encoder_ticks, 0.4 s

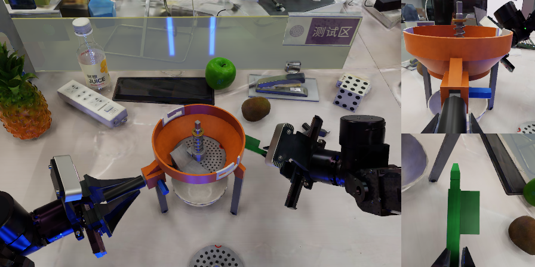R joints 3 110 58 18 -40 -57, 465 -164 77, 57 68 -46, 81 -36 47, 9. L joints -12 114 31 87 50 -1, 362 86 126, 47 -88 4, -88 -47 -1, 20. Camera 71 -26 604, 65 -1 -76, -1 -100 0
2083,3305,2706,2255,1596,1399,9,1911,3341,2405,3040,2619,2033,20

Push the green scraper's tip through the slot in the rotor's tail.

2066,3360,2694,2479,1504,1287,0,1911,3341,2405,3040,2619,2033,0
